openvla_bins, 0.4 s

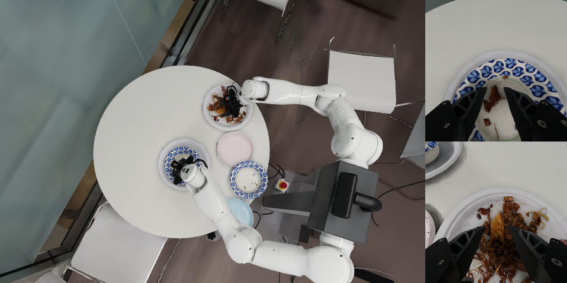R 51 -162 1385, -53 27 81, -17 -96 22, 40. L -179 121 1313, -46 -8 88, 51 -84 18, 31. Camera 1346, 0 -22 -98

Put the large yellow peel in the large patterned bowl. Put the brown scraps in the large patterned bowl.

128 130 139 129 129 127 120 128 131 145 127 128 128 84
